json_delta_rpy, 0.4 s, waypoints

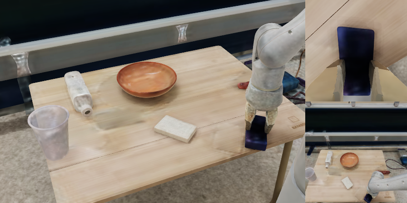R 348 -140 23, 0 0 -100, -62 -79 0, 49. Camera -232 442 665, 75 -33 -58, -40 -92 0

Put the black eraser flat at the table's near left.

{"arm": {"position": {"x": -0.1, "y": 0.0, "z": 23.5}, "rotation": {"roll": 0.0, "pitch": 0.0, "yaw": -0.1}, "grip": 0.32}}
